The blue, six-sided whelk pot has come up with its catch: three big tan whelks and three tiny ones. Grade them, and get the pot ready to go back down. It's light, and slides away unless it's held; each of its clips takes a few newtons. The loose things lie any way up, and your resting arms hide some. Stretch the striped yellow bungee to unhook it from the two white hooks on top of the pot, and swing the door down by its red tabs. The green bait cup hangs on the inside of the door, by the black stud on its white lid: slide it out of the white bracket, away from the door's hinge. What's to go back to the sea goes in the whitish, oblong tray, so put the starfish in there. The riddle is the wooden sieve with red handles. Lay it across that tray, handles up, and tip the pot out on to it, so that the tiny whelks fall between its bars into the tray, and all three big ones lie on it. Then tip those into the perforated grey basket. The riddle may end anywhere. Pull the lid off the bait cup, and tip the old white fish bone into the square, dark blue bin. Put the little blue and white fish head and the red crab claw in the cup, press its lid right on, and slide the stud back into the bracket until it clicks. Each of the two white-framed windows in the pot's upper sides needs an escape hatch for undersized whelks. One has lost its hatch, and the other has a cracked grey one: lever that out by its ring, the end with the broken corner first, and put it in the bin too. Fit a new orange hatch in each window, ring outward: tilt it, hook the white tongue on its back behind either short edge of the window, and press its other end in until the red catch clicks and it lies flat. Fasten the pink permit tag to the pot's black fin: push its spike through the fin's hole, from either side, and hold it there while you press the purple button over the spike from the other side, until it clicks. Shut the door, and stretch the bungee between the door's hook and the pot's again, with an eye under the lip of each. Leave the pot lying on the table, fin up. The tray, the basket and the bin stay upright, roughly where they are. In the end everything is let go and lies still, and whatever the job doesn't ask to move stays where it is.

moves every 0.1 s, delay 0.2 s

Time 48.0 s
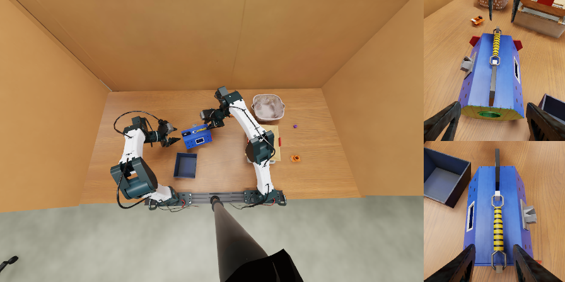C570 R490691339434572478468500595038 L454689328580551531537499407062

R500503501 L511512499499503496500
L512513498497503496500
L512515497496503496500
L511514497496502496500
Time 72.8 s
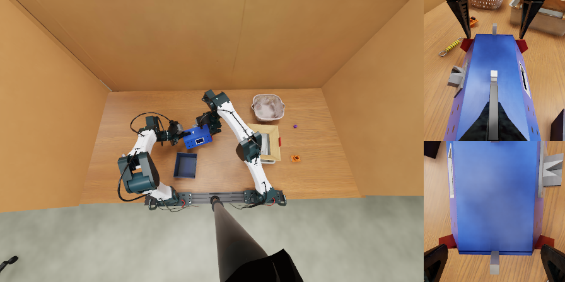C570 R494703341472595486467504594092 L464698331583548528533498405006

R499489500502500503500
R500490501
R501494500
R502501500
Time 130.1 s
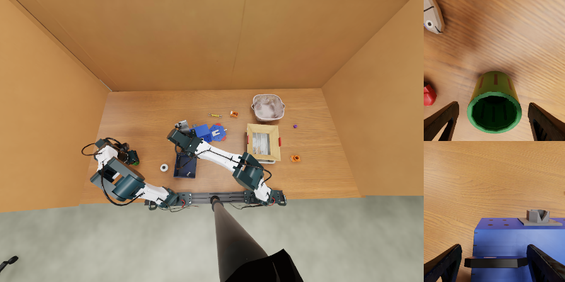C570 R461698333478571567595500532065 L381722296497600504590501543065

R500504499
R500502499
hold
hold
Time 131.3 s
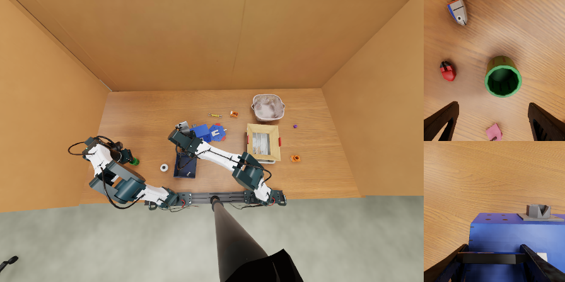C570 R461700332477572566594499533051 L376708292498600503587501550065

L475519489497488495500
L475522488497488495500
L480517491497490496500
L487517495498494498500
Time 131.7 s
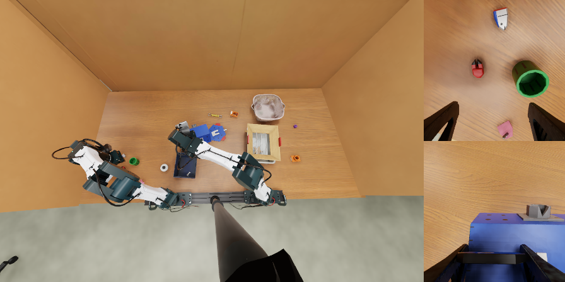C570 R461700332477572566594499533051 L367709288500600501580500560065

L491518498498496498500
L493520497498497498500
L494522497498497498500
L495522496498497497500
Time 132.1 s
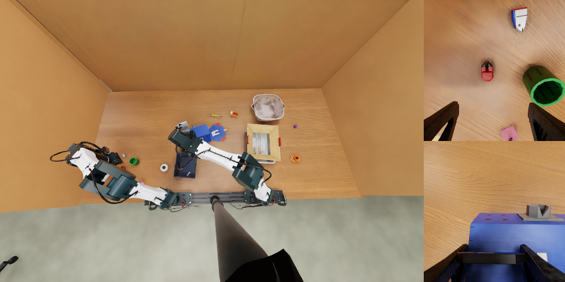C570 R462700332477572566594499533051 L365712288500600501578499563065

L499523494498497496500
L500525494497497496500
L501525494497497496500
L501523495497497496500
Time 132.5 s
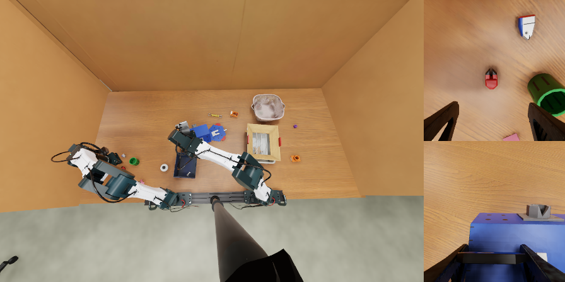C570 R462700332478572566594499533051 L363714288499600501577500563065

L502520494497498496500
L502518494497498496500
L502517494497498496500
L502516494498498496500
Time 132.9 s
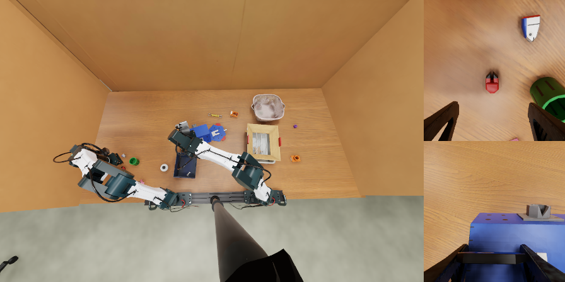C570 R462700332478572566594499533051 L363716288499600501577500564065

L502516495498498496500
L502514495498498497500
L501508498
L500502499
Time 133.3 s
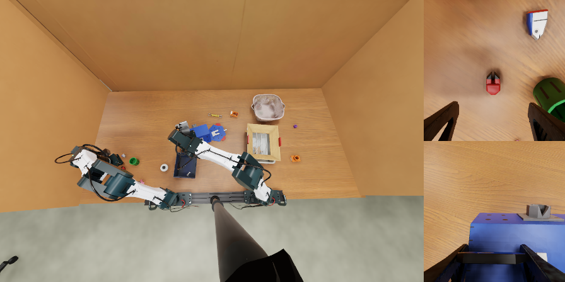C570 R462700332478572566594499533051 L363719287502600499576499565065

L500500500
hold
R497494499501499498490 L500504500500500500476
R495489498502499495490 L500507500500500500476
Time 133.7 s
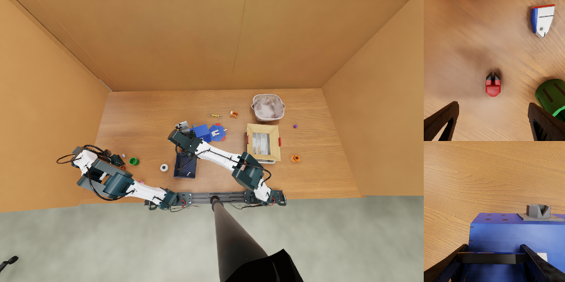C570 R462700332478572566594499533051 L364720286503600499576499565065

R493484498503499493490 L501512500500500499489
R491479498505499492490 L501515499
R490474497507498493490 L502518499
R489470498508498494490 L502519499
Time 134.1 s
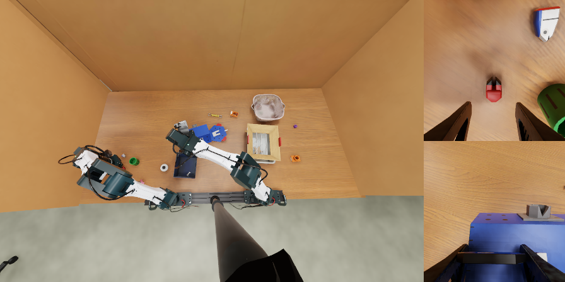C570 R461699332484575564595494531051 L363723287502600499576499565042

R495462498508500496490 L502513500
R499454499508502499490 L502506500
R504446499509505502490
R507441500510507504490
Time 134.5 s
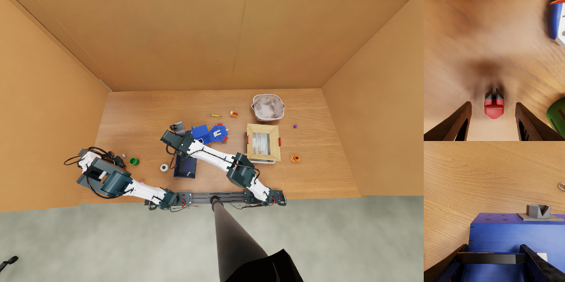C570 R461698329491577563594485532051 L364728286503600499576498565042

R504450501510505505490
R504450500510505505490
R506449499509505505490
R506446499509505505490
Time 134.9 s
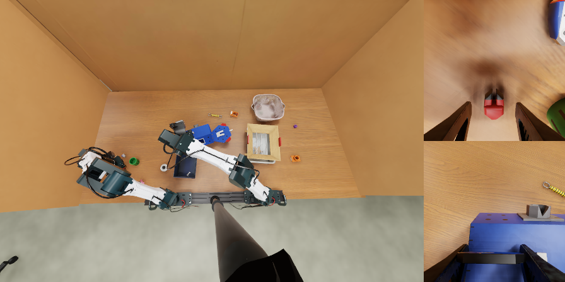C570 R464692328497577564595483525051 L364728286503600499576498565042

R502452501510503506490
R502456501509502505490
R503458500509502504490
R503457500509502504490
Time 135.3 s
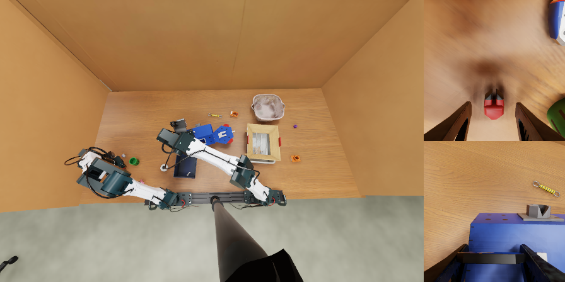C570 R466686327499576565596483520051 L364728286503600499576498565042

R502458500509502505490
R503461500509501504490
R504462500508501503490
R504461500508501503490
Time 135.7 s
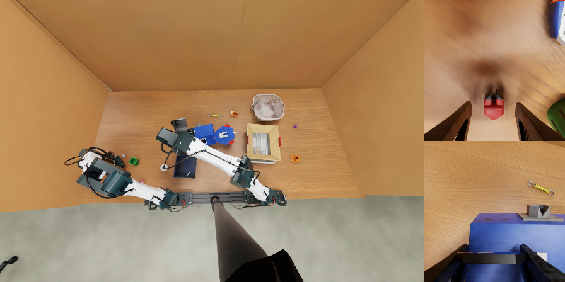C570 R467683327501576565597484517051 L364728286503600499576498565042

R502462501509500504490
R499468502509500504490
R500471501508499503490
R500471501508499503490
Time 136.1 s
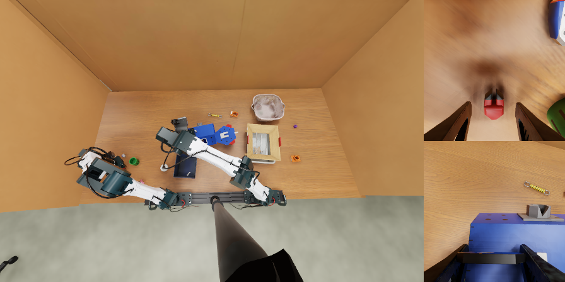C570 R468680326502576565598484516051 L364728286503600499576498565042

R500471501508499502490
R500471501508499502490
R500473501507499503490
R501477501505499502490
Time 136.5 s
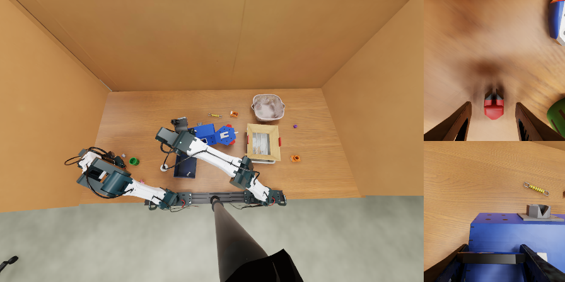C570 R468679326501574567598484515051 L364728286503600499576498565042

R502481501504499502490
R502483500503499502490
R502488499
R501495499
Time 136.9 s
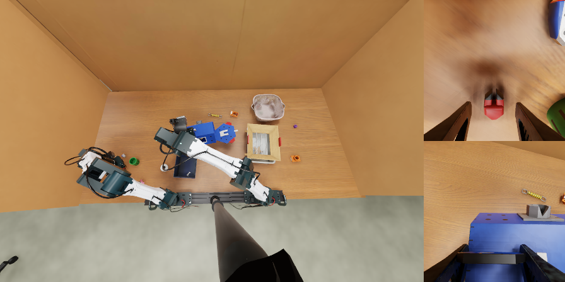C570 R468674327500571570598485515051 L364728286503600499576498565042

R499502500
R498505500
R499505500
R499505500
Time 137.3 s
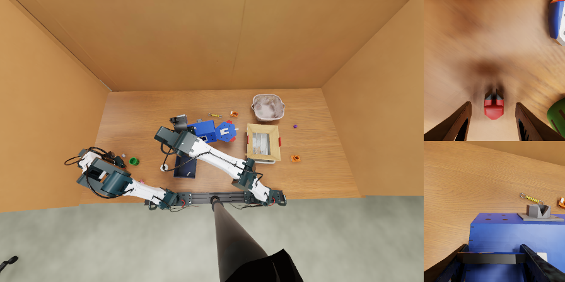C570 R468672327499570571598485515051 L364728286503600499576498565042

R499505500
R499505499
R499505499
R499505499
R499505500
R510494500499502500490 L500500500500500500460
R520483500499504500490 L500500500500500500460
R522480500499504501490 L500500500500500500483
R527469503501506505490 L500500500500500500484
R533459504502507507490 L500500500500500500484
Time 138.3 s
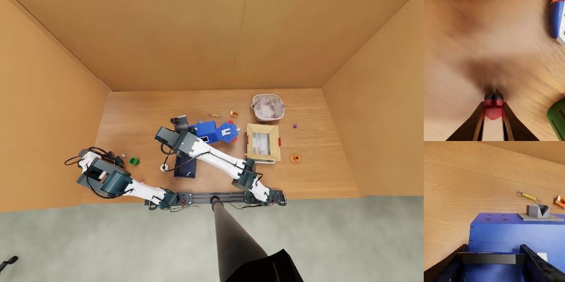C570 R471673325503572569597481515051 L364728286503600499576498565017

R533464505501507506490
R538468507501509505490
R541474507501509504490
R535481505500508503490
